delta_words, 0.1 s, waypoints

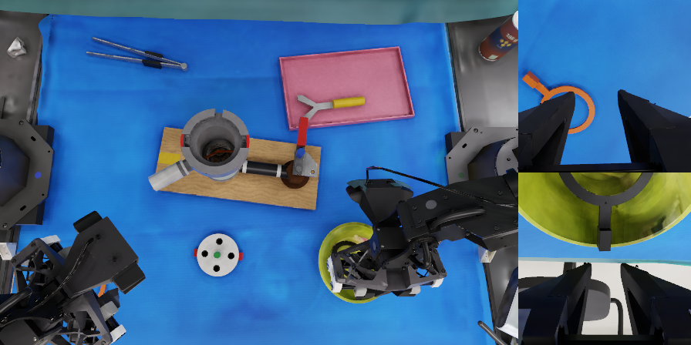R 189 566 -65, 1 90 -43, 100 1 4, 21. L -201 518 -50, 12 99 11, 64 1 -77, 29. Camera 668, 3 98 21, 100 -3 0

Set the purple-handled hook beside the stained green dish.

R right 10 up 17 away 26 tipaway 3 ccw 3 tipleft 2 open 1 L right 0 tipaway 0 close 1
